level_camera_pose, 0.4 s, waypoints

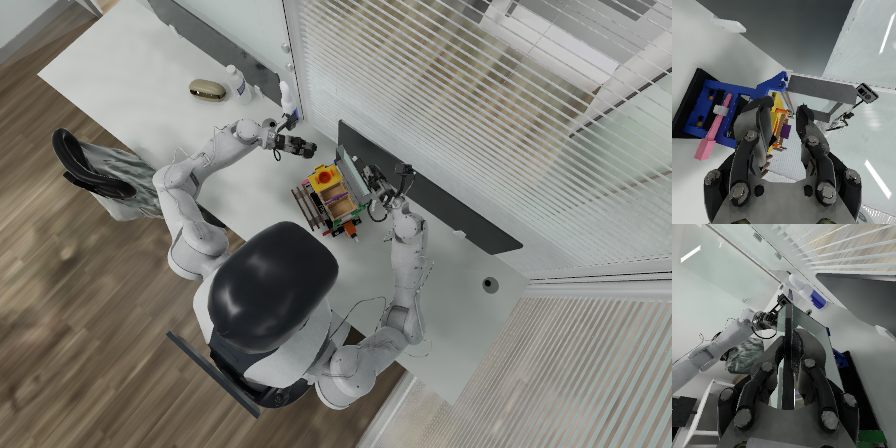R 112 992 416, -54 6 84, 56 77 30, 7. L -83 1100 540, 95 31 -8, 31 -95 -1, 24. Camera 1312, 1 98 22, 100 -1 0
R528748354446506584556577530007 L479775385595531492531405499024

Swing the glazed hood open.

R531750356445506583549583526000
